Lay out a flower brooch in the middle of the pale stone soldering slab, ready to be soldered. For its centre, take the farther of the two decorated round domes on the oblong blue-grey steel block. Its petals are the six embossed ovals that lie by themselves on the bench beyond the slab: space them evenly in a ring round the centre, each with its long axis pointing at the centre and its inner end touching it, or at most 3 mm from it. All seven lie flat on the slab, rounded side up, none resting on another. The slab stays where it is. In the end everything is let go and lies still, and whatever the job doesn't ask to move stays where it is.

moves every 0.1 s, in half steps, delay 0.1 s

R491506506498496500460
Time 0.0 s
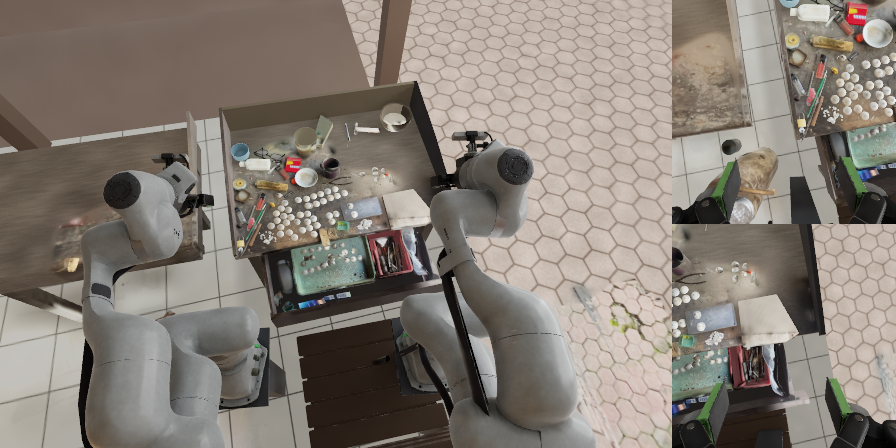C563 R582711395497587550600499507088e579670244 L402716379497589545600500508088e430670233

R479514510497494497460
R454532525493486496460
R433546537489478494470
R402568557486468491484
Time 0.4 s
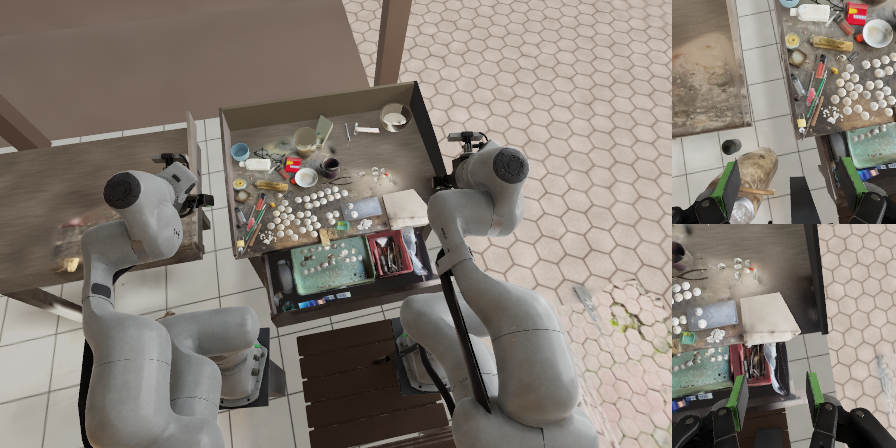C563 R581713396496587549600499509056e580670245 L402716379497589545600500508088e430670233

R383586569482460488495
R371600579478456487500
R366606582476454487500
R368606584474454488500
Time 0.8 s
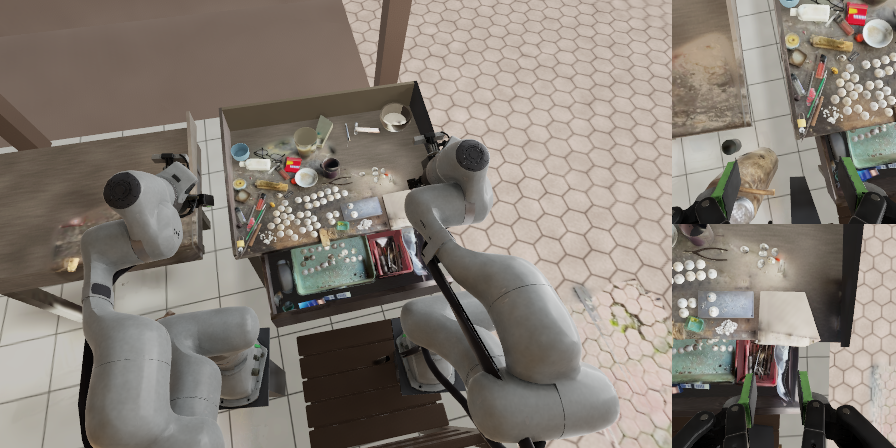C563 R563726404494591541596494529040e584658260 L402716379497589545600500508088e430670233

R371606587474454488500
R373608586476454489500
R375612586476454487500
R378620583476454487500
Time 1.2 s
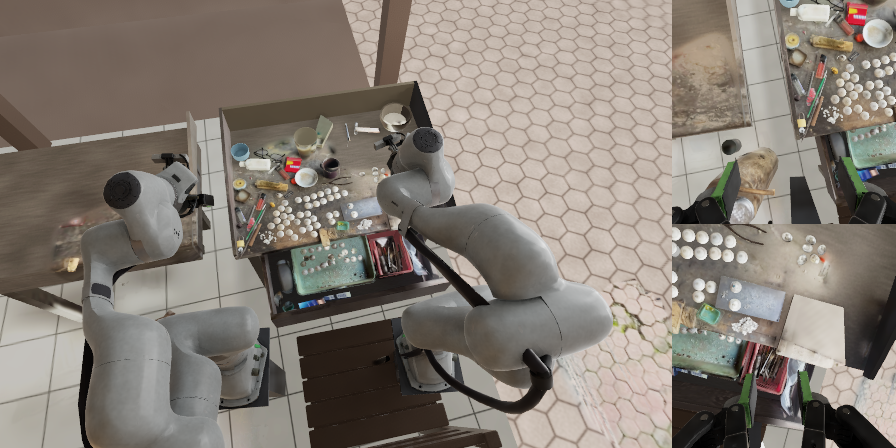C563 R545743413493596528585492551040e581646286 L402716379497589545600500508088e430670233

R381624581476454489500
R386632576476454489500
R392638573478454489500
R404642568478456489500
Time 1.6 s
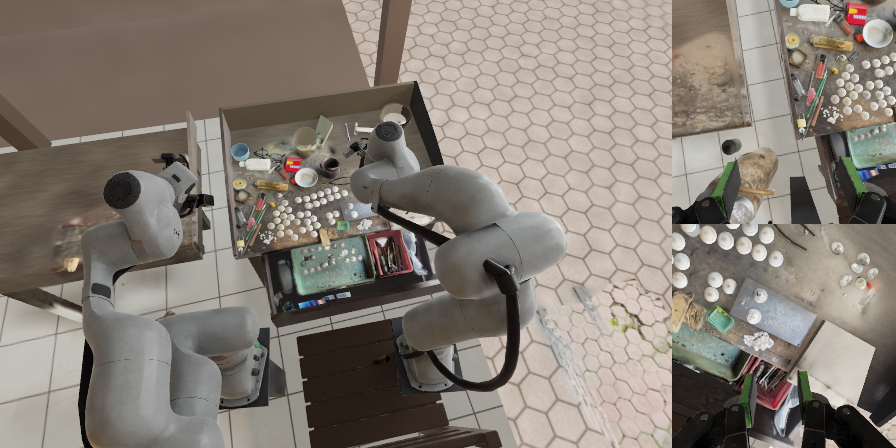C563 R529762422495599514570493571040e571644315 L402716379497589545600500508088e430670233

R413644561479458492500
R432634551481464492500
R446624542485468495500
R462600533491478496500
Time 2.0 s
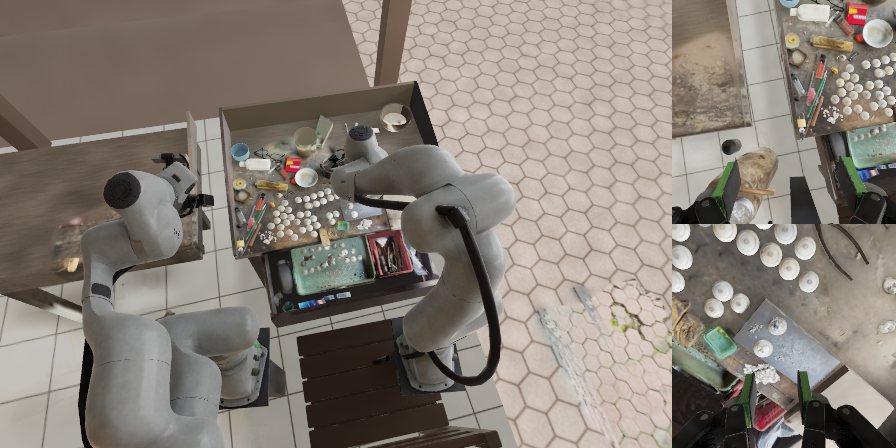C563 R518781427499600504556497583040e561650336 L402716379497589545600500508088e430670233

R474582527496488499500
R482554519500494500500
R489536514
R492514510
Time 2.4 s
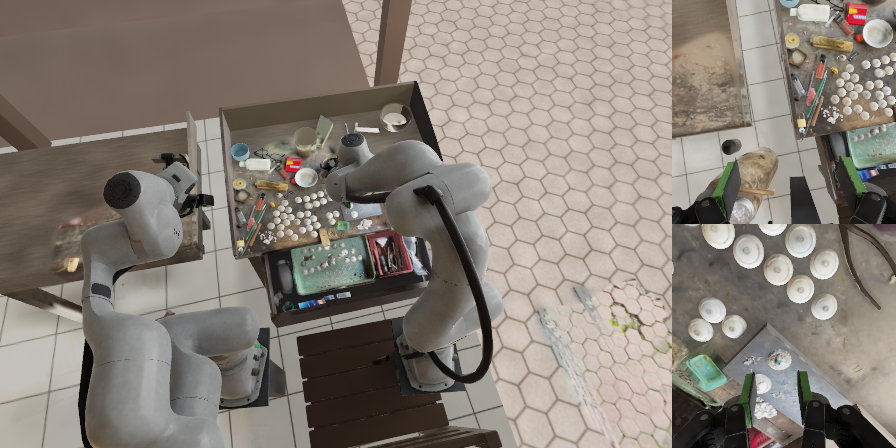C563 R514797431500600499550500587040e555658349 L402716379497589545600500508088e430670233

R494502509
R494496509
R494496509
R494496507
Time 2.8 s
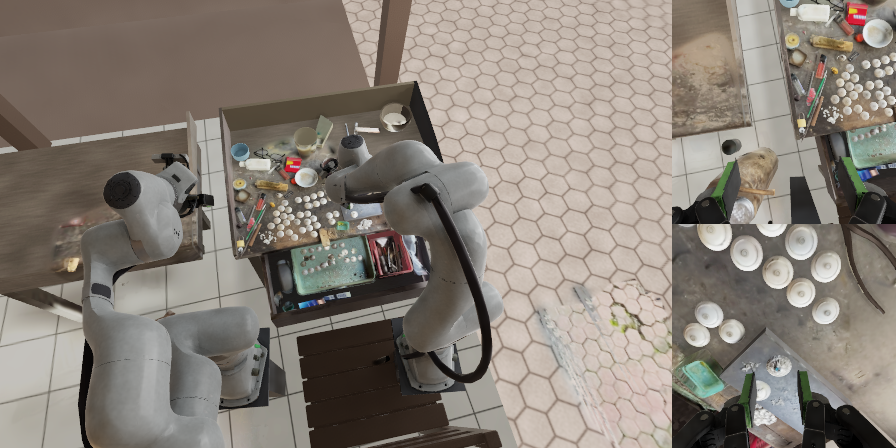C563 R514799431500600499550500587040e554659350 L402716379497589545600500508088e430670233

R494498507
R495498505
R497500503
hold
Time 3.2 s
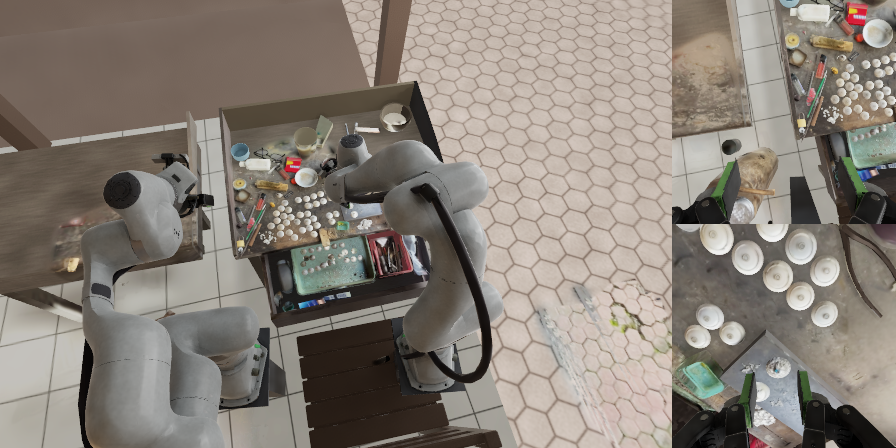C563 R513798431500600500549500587040e554659350 L402716379497589545600500508088e430670233

hold
hold
R504506499
R507510497
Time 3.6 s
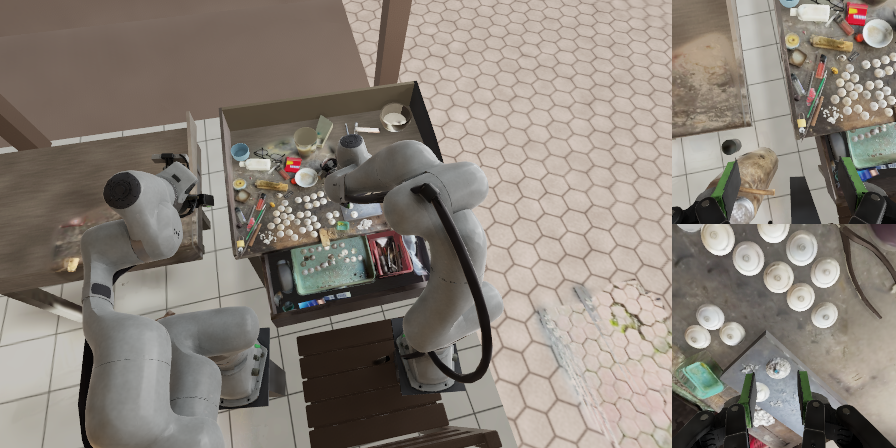C563 R513798432500600500548500588040e554659350 L402716379497589545600500508088e430670233

R507516497
R509522498
R509524498
R509524498
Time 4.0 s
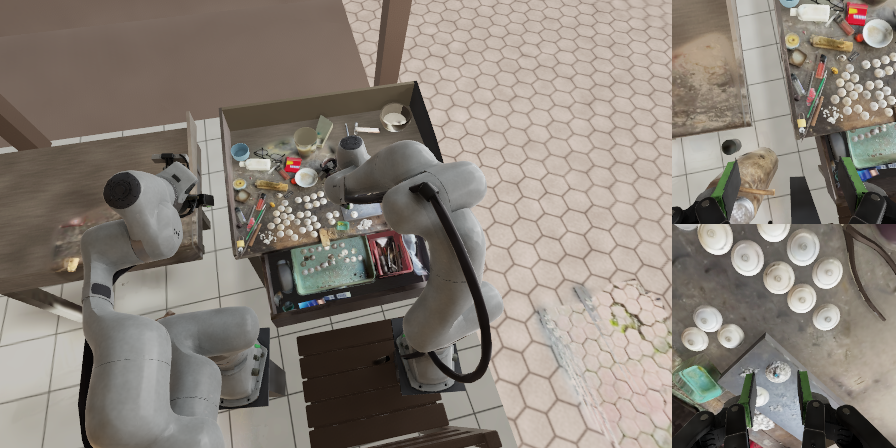C563 R513801431500600500548500588040e553660351 L402716379497589545600500508088e430670233

R509520498
R508514500
R508508500
R508506500
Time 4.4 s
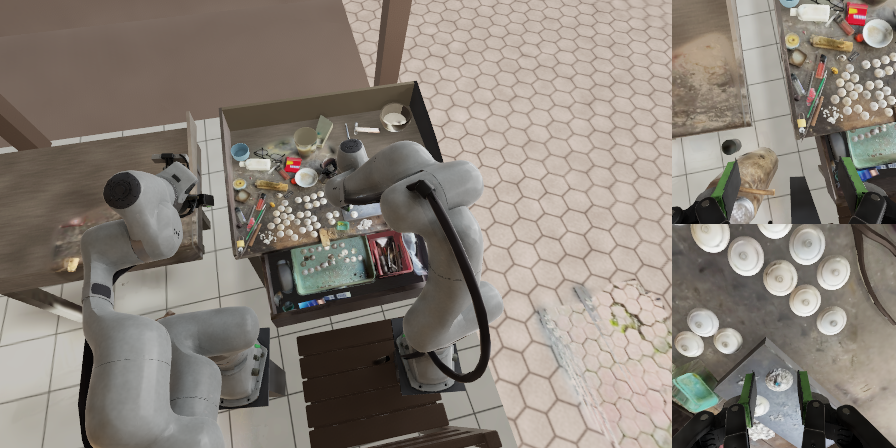C563 R513804431500600500548500588040e553661353 L402716379497589545600500508088e430670233

R508504500
R508504500
R508504500
R508504500
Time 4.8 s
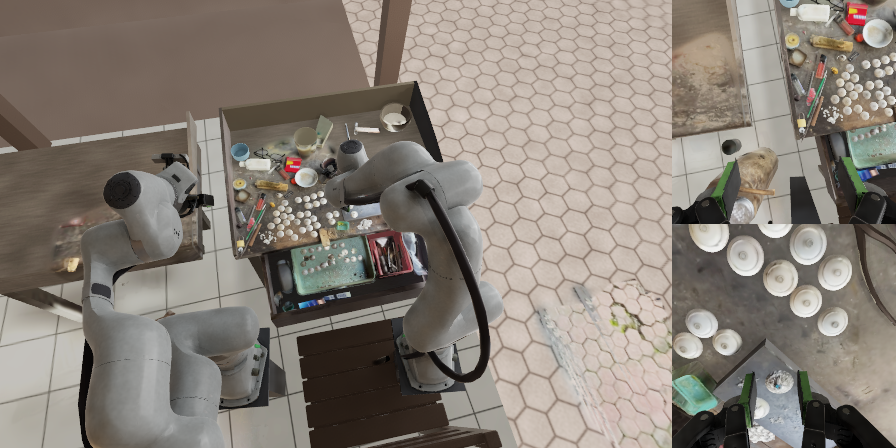C563 R513804431500600500548500588040e552661353 L402716379497589545600500508088e430670233

R508504500
R508506502
R508504502
R508504502
R508504502
R508504502
R508504502
R508504502
R508504500
R506504499
R506504499
R506504499
R507504497
R505504497
R505504497
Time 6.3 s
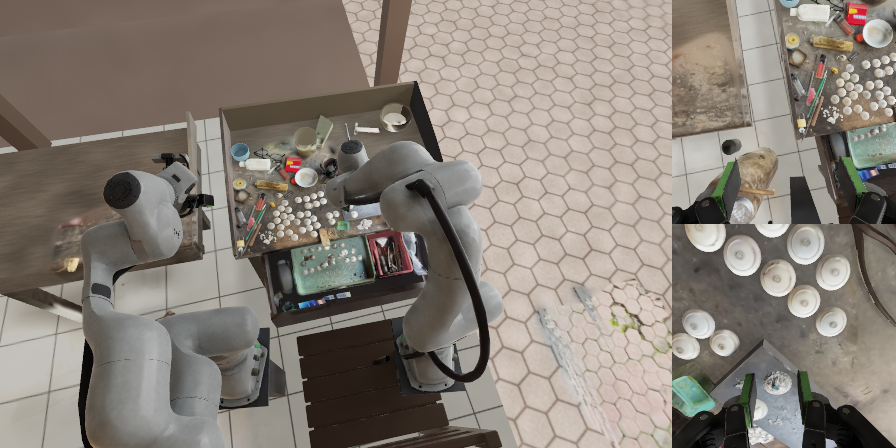C563 R513805431500600500548500588041e553662353 L402716379497589545600500508088e430670233

R505502497498500500460
R505498497498500500460
R505498497498500500461
R505494495498500500476
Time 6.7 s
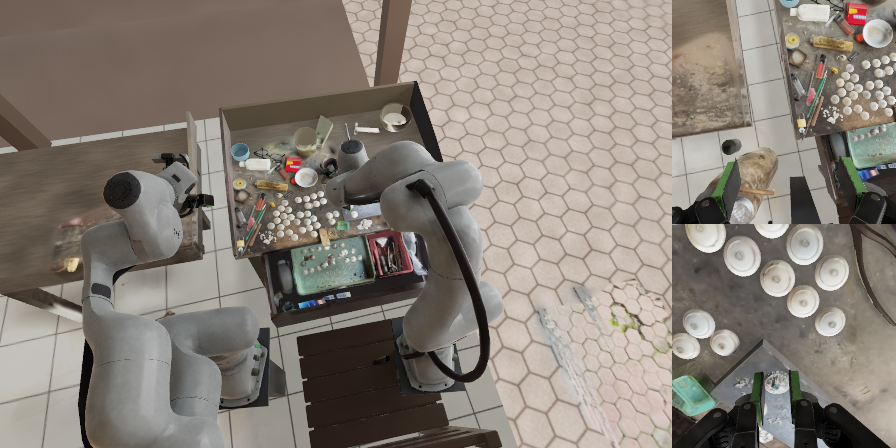C563 R513804432500600500548500588025e553661353 L402716379497589545600500508088e430670233

R503494495498500500476
R502494492498500500476
R500478492
R500460492
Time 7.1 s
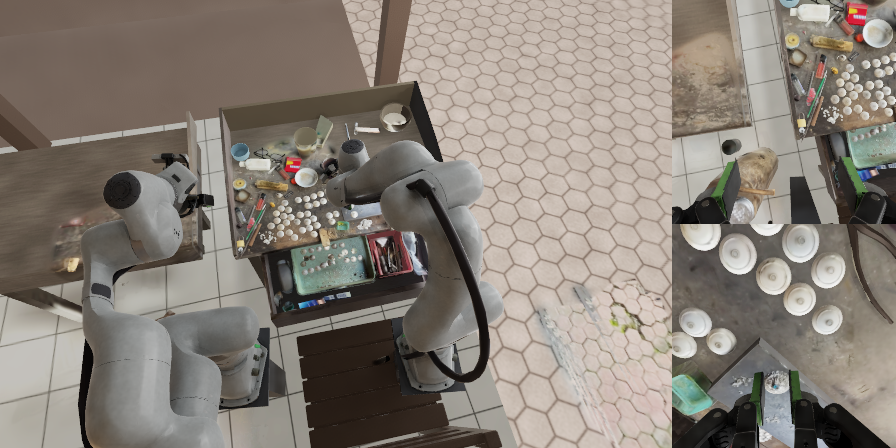C563 R514804432500600500548500588025e553662353 L402716379497589545600500508088e430670233

R500446492
R498434491
R510432490498490500490
R525434487500482500490
R565444483500462500490
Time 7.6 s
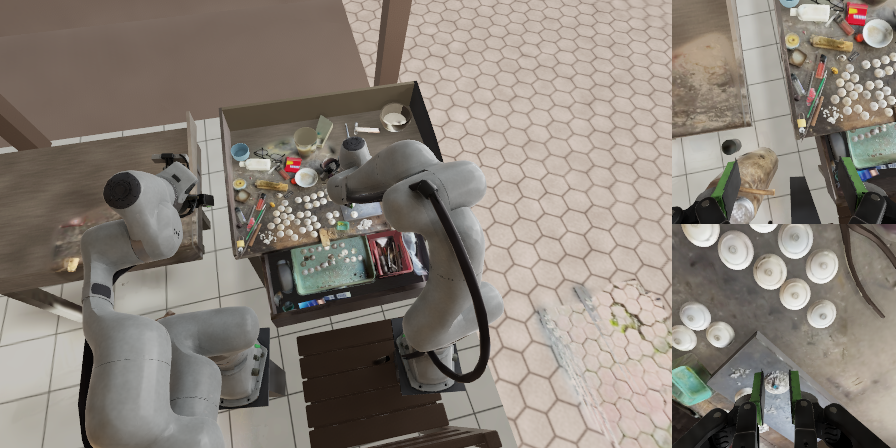C563 R516802433500600500547500588025e554660352 L402716379497589545600500508088e430670233

R601454476498446500490
R635460469498432500490
R652462467500422502490
R657462466502416502490
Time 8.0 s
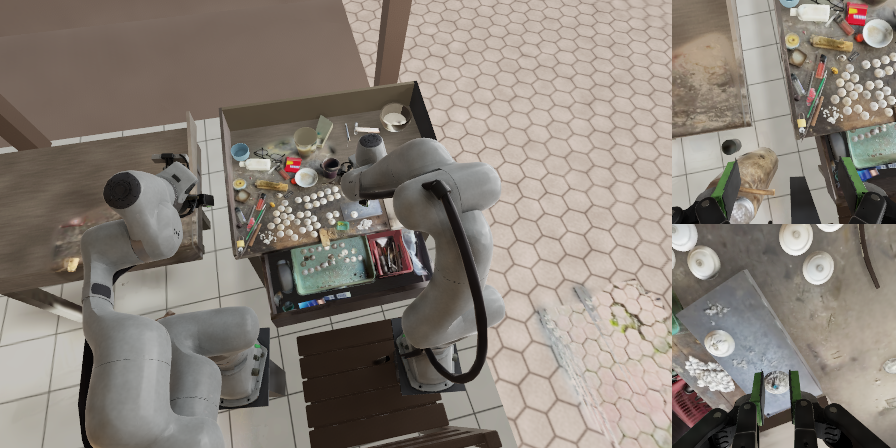C563 R532800433502600499521501598025e561657350 L402716379497589545600500508088e430670233

R657462466502414502490
R636460467502420502490
R616460472502428502490
R579468476503446503490
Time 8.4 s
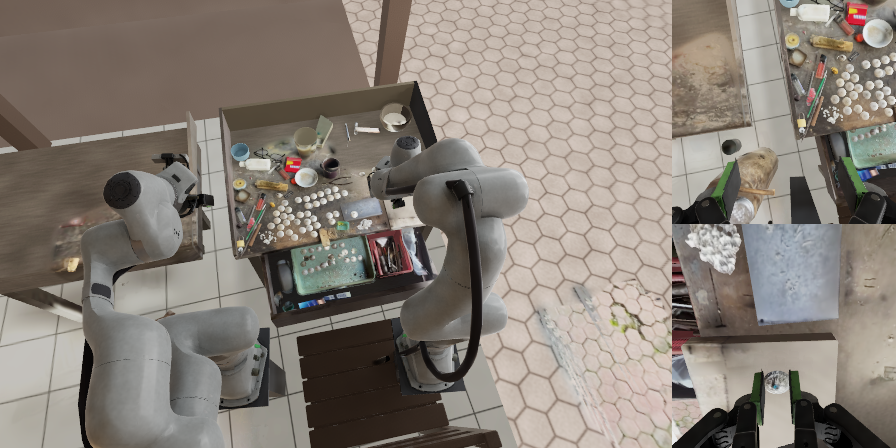C563 R559800430501600498479502598025e570654347 L402716379497589545600500508088e430670233

R547478479503460503490
R514492483503476503490
R493502486502486502490
R484504490502492502490
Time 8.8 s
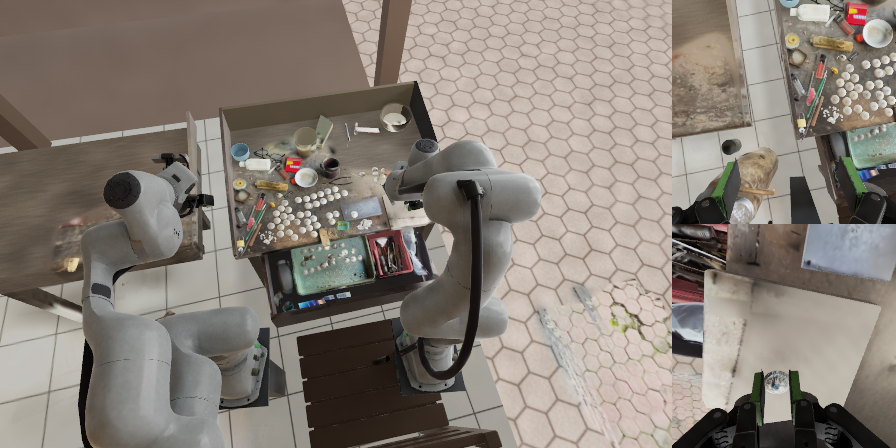C563 R570801428501600499460501592025e574653346 L402716379497589545600500508088e430670233

R482506496
R484504501
R485502501
R487498503
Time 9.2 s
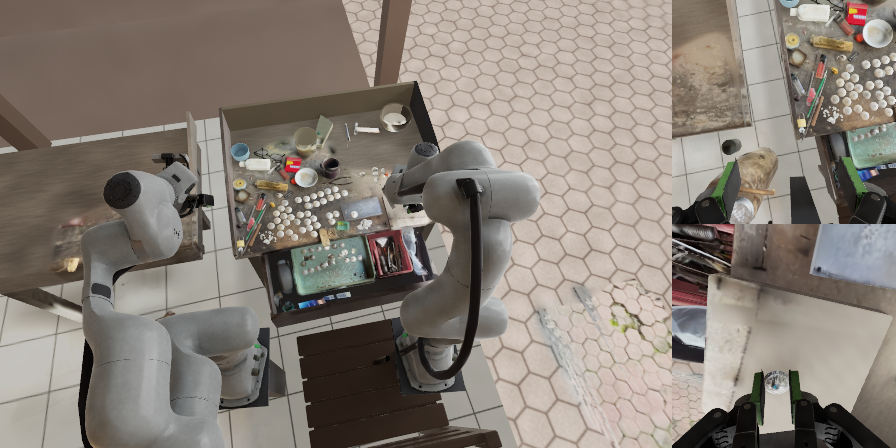C563 R570803427500600499459501591025e574654347 L402716379497589545600500508088e430670233

R487496503
R487492503
R487494503
R487494503
R487496503
R487496503
R487496503
R487496503
R487496503
R487496503
R487496503
R487496503
R487496503
R487496503
R487496503
R487496503
R487496503
R487496503
R494492501
R500490498
R500490498502498500514
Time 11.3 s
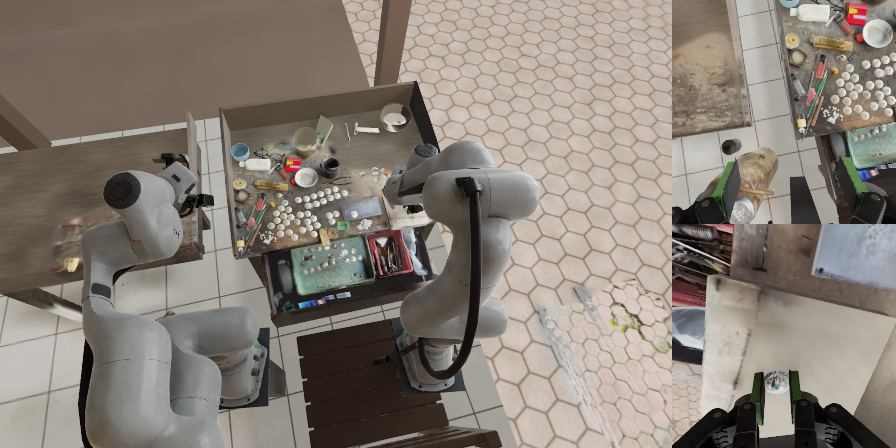C563 R570804427500600499458501591025e574654348 L402716379497589545600500508088e430670233

R500488498502498500512
R498488498502498500512
R496486499
R498472502
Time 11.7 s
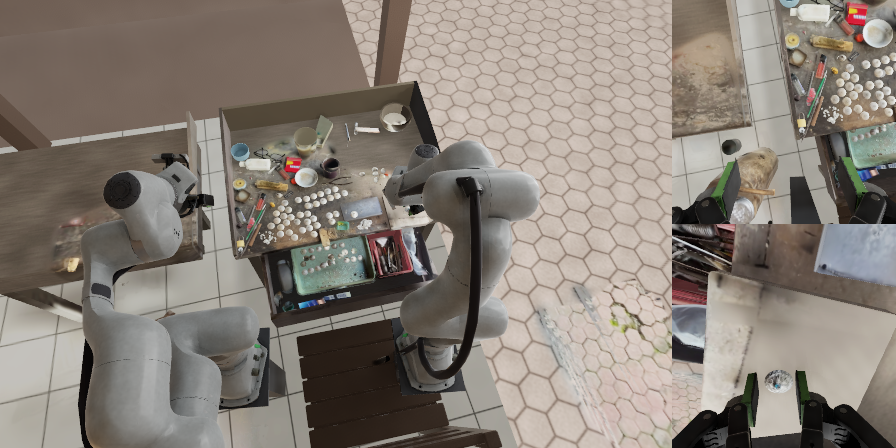C563 R570804427501600499458501591037e575654348 L402716379497589545600500508088e430670233

R501458504
R505446505
R507436508
R496436520500490500500
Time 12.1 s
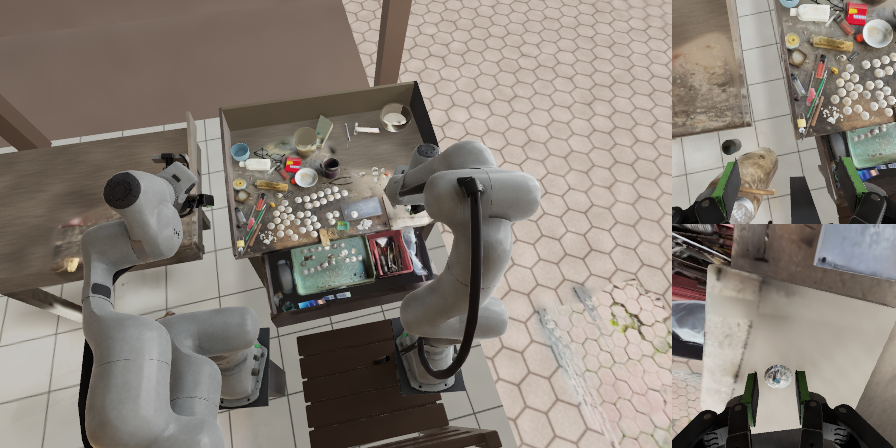C563 R572803428501600500458500591037e575654348 L402716379497589545600500508088e430670233

R485440532500482502500
R463450568500464502492
R446460599500448502492
R432472637498432502493
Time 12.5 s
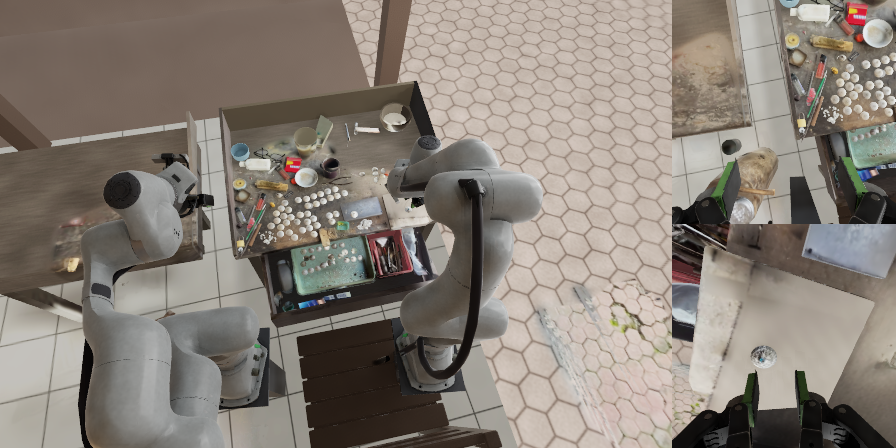C563 R571798433501600501448500586032e575654348 L402716379497589545600500508088e430670233

R422486663498422502500
R419498681496416501500
R417504687496414501500
R424504674495422503500
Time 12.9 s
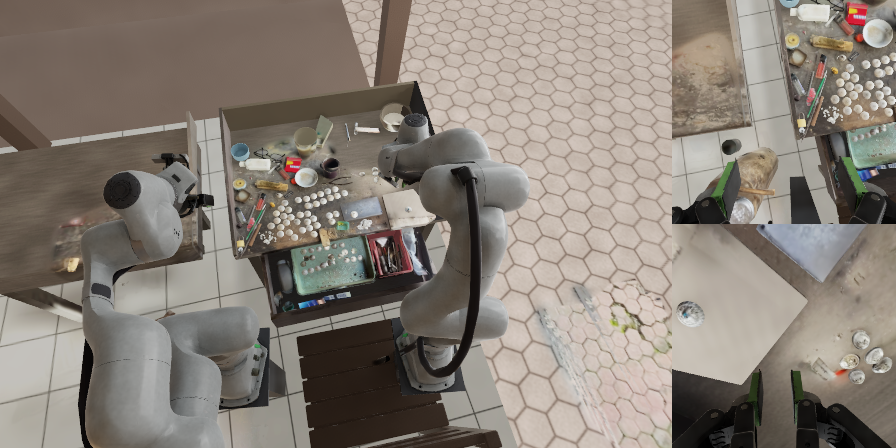C563 R562795455501600502419500558028e574662358 L402716379497589545600500508088e430670233

R427500660495430503500
R441502624497446503500
R451504594497460503500
R463514558497476503500
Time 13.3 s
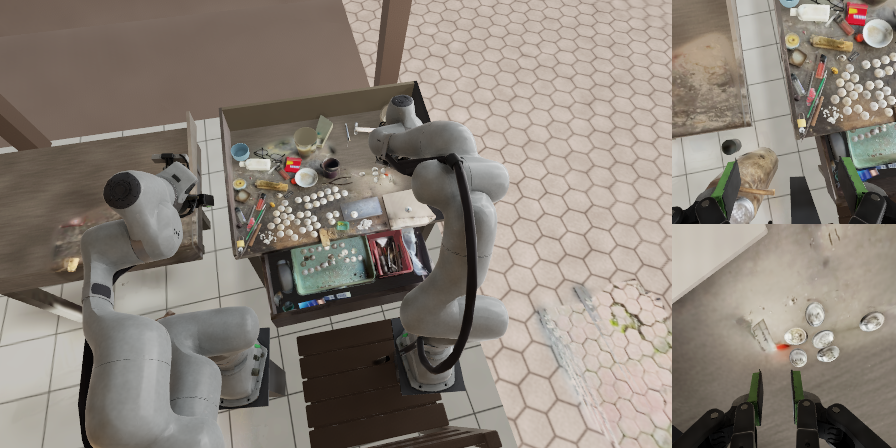C563 R554798476501600501404501528028e574676371 L402716379497589545600500508088e430670233

R471522531498486502500e512546529
R472518515498492502500e514532519
R472512508
R476496507
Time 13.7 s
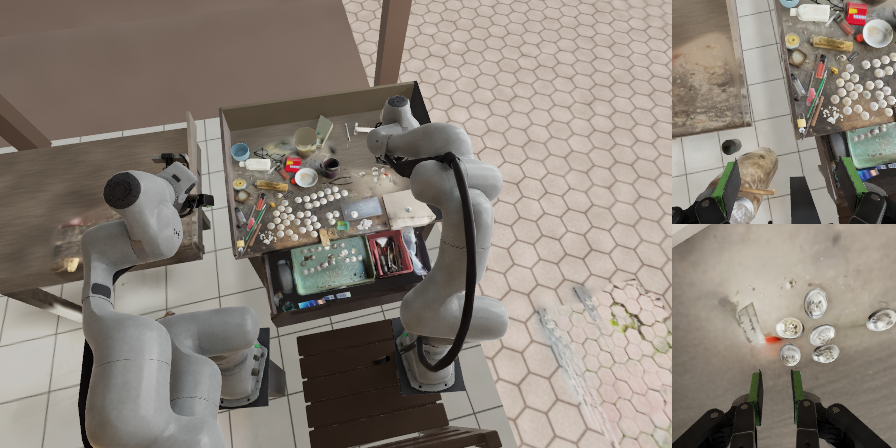C563 R553805480502600500402502519028e575684376 L402716379497589545600500508088e430670233

R476482509
R474474509
R472472508
R472474506
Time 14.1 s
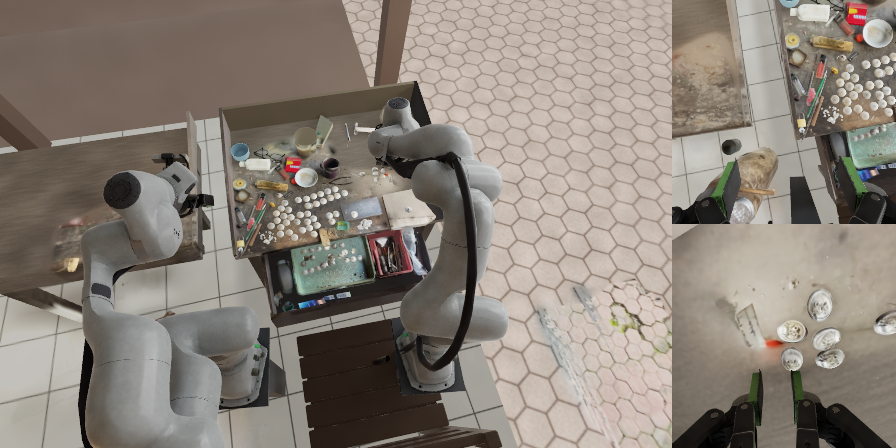C563 R553807480501600500402501519028e576686377 L402716379497589545600500508088e430670233

R474474505
R479478502
R488484499
R497490497
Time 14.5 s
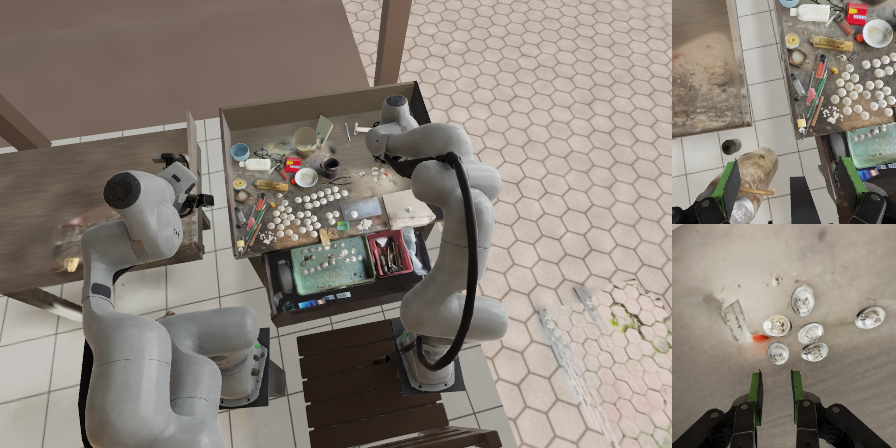C563 R550805481500600500402500519028e576686377 L402716379497589545600500508088e430670233

R501496496
R503498497
R503498497
R501498496
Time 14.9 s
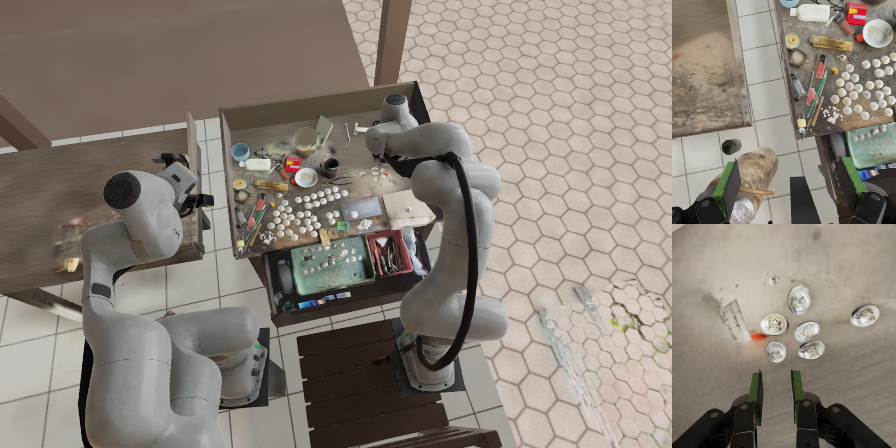C563 R550804481500600500402500520028e576685377 L402716379497589545600500508088e430670233

R501498496
R499498496
R499498496
R499498496
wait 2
R501498496
R501506496500496500500
R500514498500494500500
R500518498500494500500
R500522502502494500500
R499522504502494502500e519518508
R498522508e521520508
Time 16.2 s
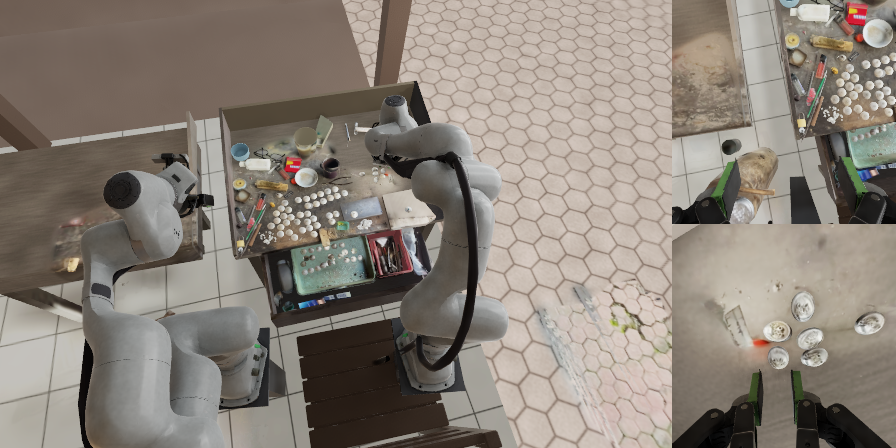C563 R550805480501600499402501518028e576685377 L402716379497589545600500508088e430670233

R496522509
R498522512
R495524513
R493524513
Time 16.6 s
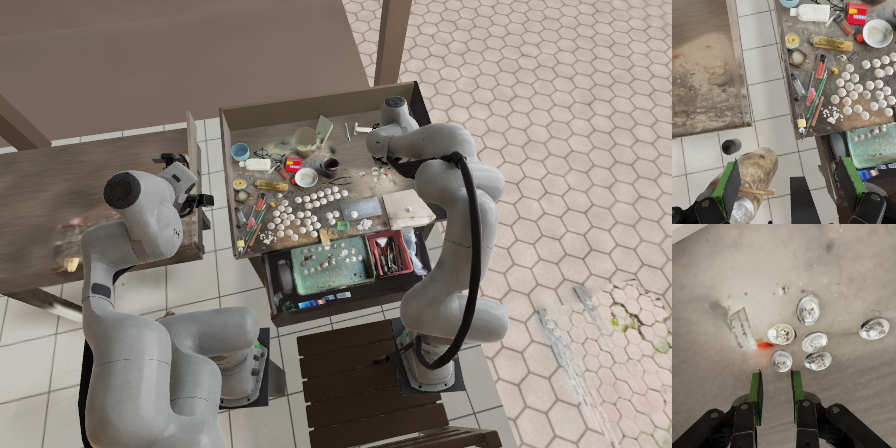C563 R551806480501600499401501516028e578686377 L402716379497589545600500508088e430670233

R491524512
R493524515e518528512
R493522515e518526512
R493522515
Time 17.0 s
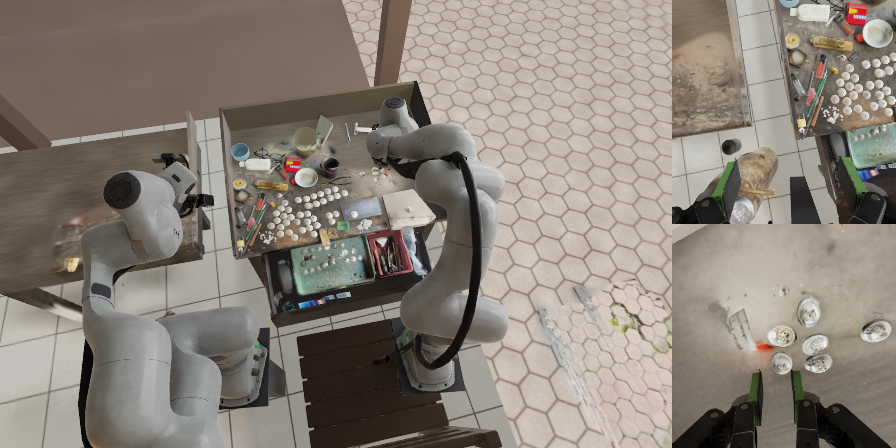C563 R551806479502600499401502516028e578686378 L402716379497589545600500508088e430670233

R497520514
R497518514
R495516515
R495512515
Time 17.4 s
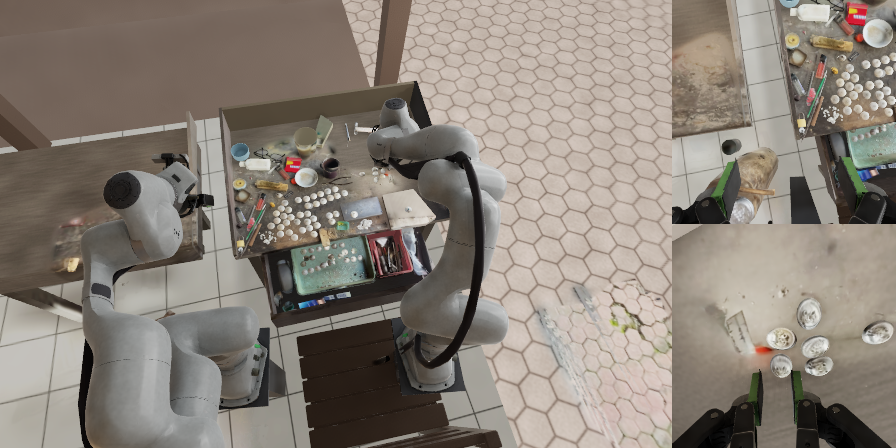C563 R551808479501600499401501516028e580687378 L402716379497589545600500508088e430670233

R496508511
R498502508
hold
hold
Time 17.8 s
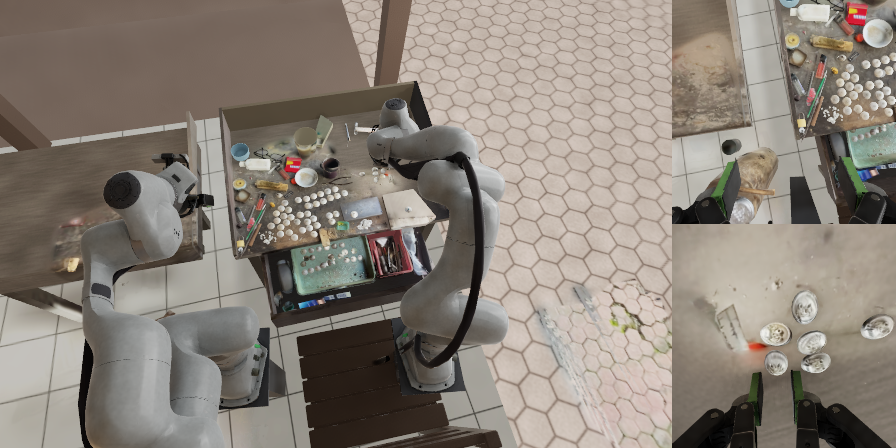C563 R550809481500600500401500517028e580689379 L402716379497589545600500508088e430670233

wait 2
R500494498
R500488498
R500488498
R500488498
R501490494
R502492490
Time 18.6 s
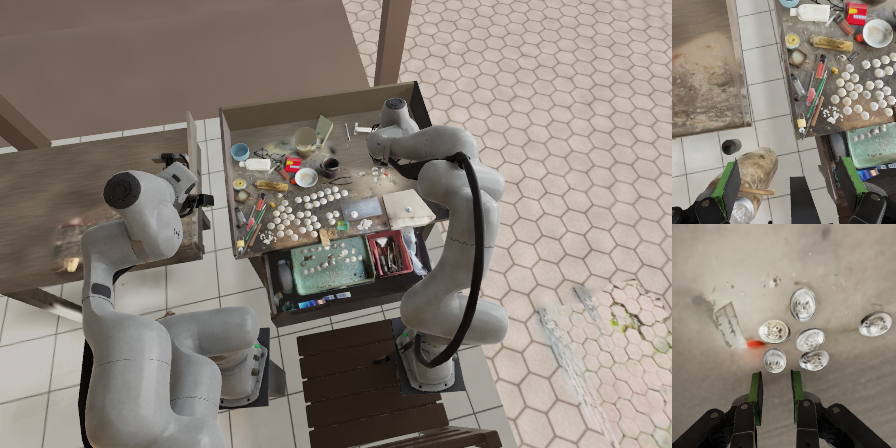C563 R550809482499600500401499517028e580689379 L402716379497589545600500508088e430670233

R500494482e514488493
R500494473e517482489
R498496469
R500498469
R503496474
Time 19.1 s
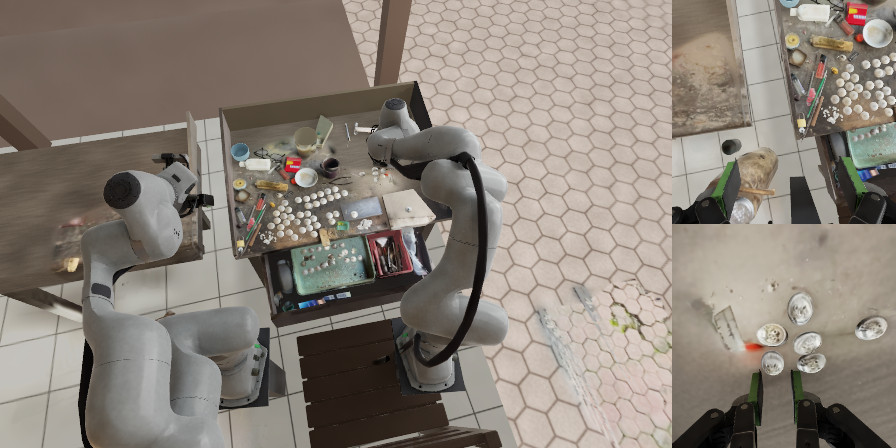C563 R549809481499600500401499516028e582689379 L402716379497589545600500508088e430670233

R503494478
R504492482
R504490482
R504490482
R504490482
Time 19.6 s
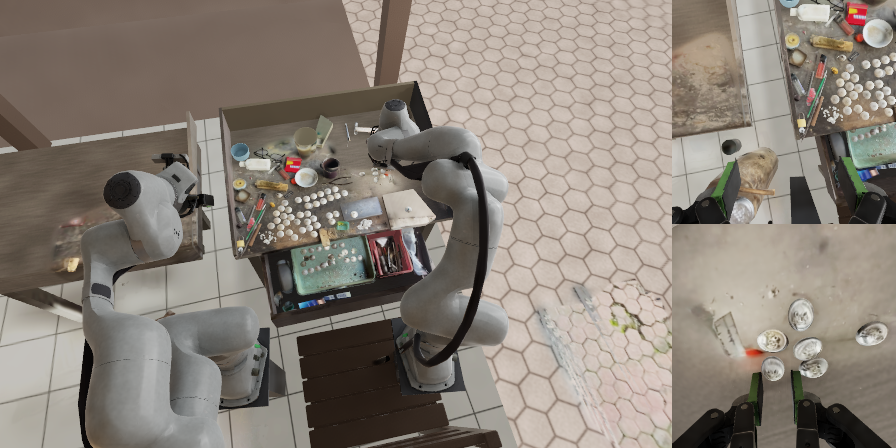C563 R549809480499600500401499516028e583689379 L402716379497589545600500508088e430670233

R503490484
R504492489
R504494493
R503498497
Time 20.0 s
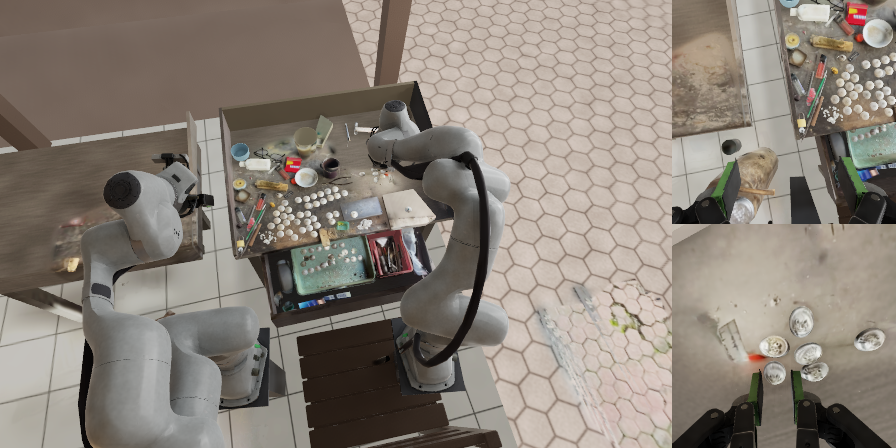C563 R549808478499600500401499516028e583687378 L402716379497589545600500508088e430670233

hold
R501504504
R501504504
R501504506
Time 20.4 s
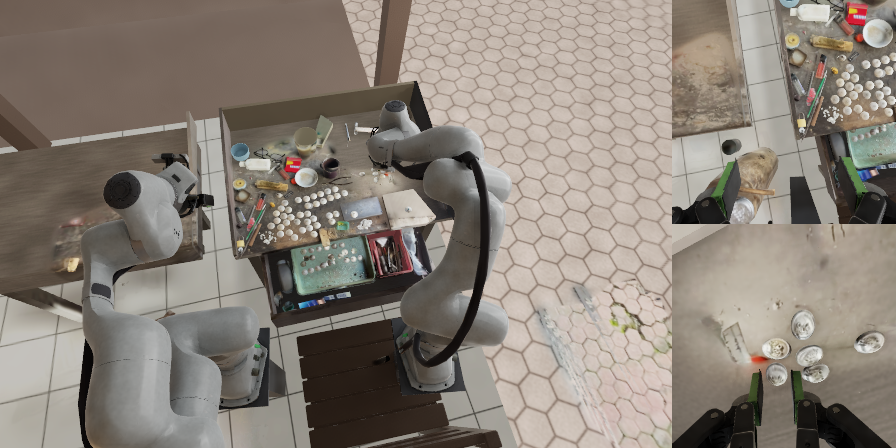C563 R549807477500600500401500516028e583686377 L402716379497589545600500508088e430670233

R501504504
R501504504
R501502504
R499502504
R497502503
R497502503
R497504503e497506503
R497508503e497508505
R497510503e497508505
R497510503e497508505
R497510503
R495510503
R495508503
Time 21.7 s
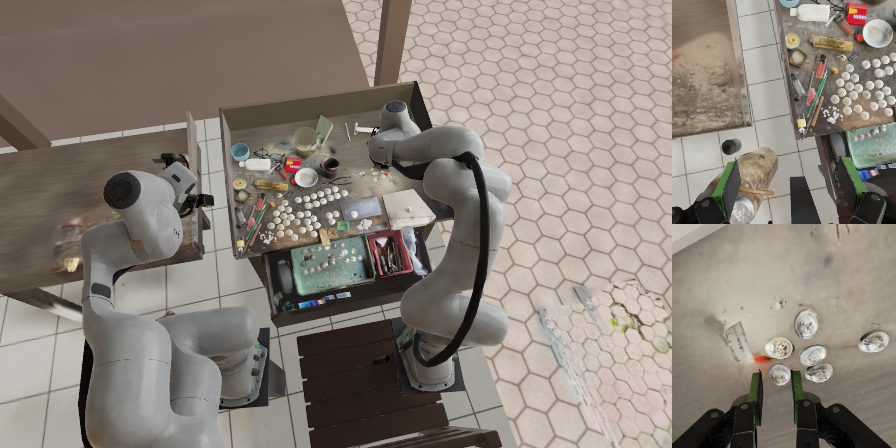C563 R550808477500600500401500517028e583686377 L402716379497589545600500508088e430670233

R495508503
R497506503
R499502506
R501500504
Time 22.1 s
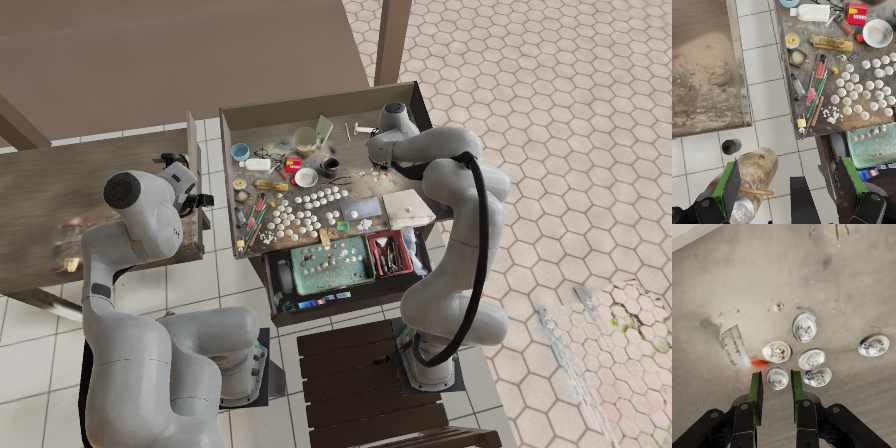C563 R549809477500600500401500516028e582687378 L402716379497589545600500508088e430670233

hold
hold
hold
hold
R500500498500500500472
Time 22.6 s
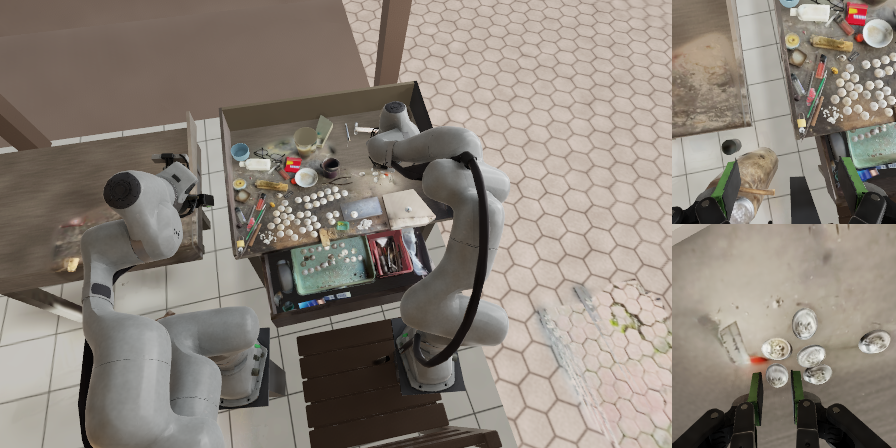C563 R549809478500600500401500517028e582687378 L402716379497589545600500508088e430670233

R500502498500500500472
R500500498500500500474
R498502498498500500481
R498502498498500500481
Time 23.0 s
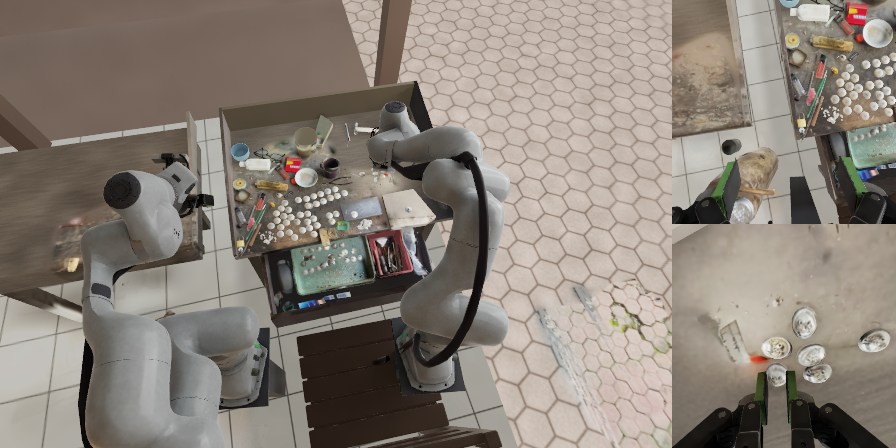C563 R549809478500600500401500517019e582687378 L402716379497589545600500508088e430670233

R498500498498500500481
R500476498
R500450498
R500432498
R499416496e514460474
R505422477500502500490e521448468
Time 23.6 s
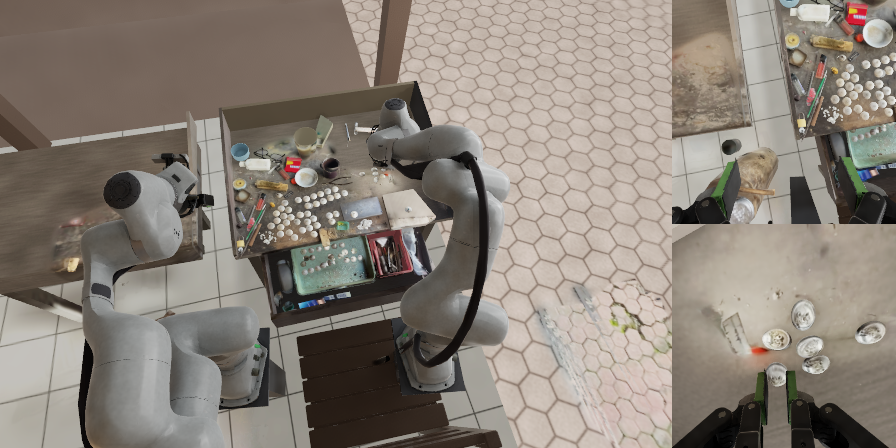C563 R549807479500600500401500517019e582687378 L402716379497589545600500508088e430670233

R514436462500506502490
R540458427500514500490
R557474396498520500490
R571480366500526500490
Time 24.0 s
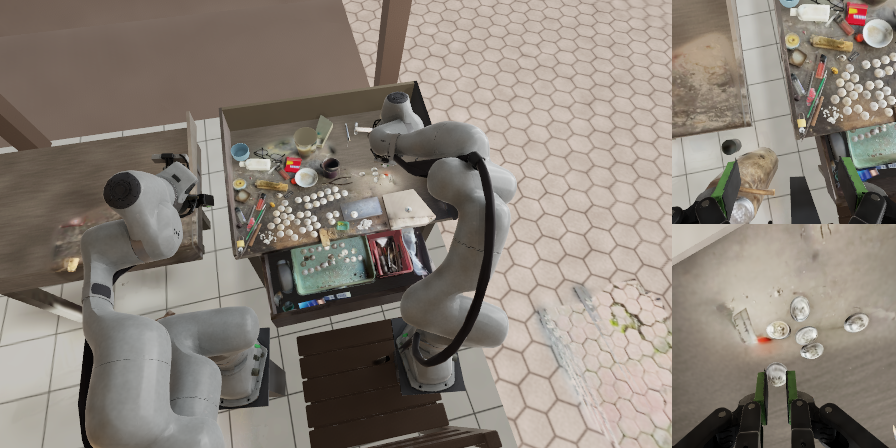C563 R550799478500600500402500519019e584682375 L402716379497589545600500508088e430670233

R578478345500530500490
R581474329500534500490
R581472323500536500490
R572472333500534500490
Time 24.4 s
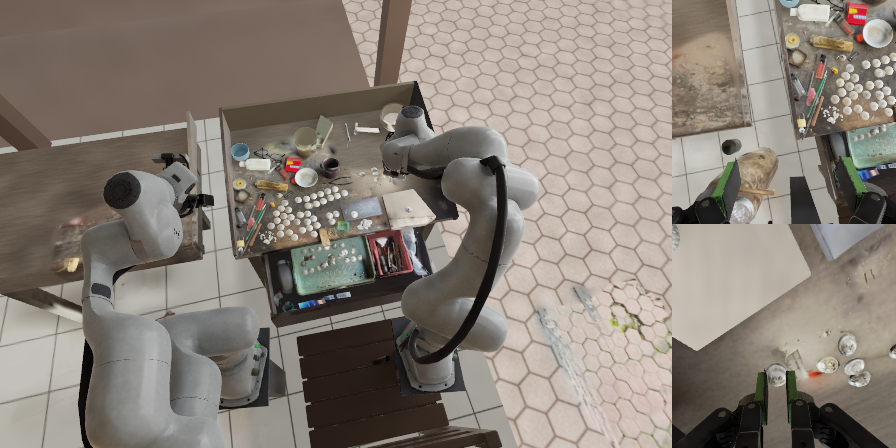C563 R561800463500600500405500531019e590672366 L402716379497589545600500508088e430670233

R563472346500532500490
R546478379502526500490
R532482407502520500490
R516492436502514500490
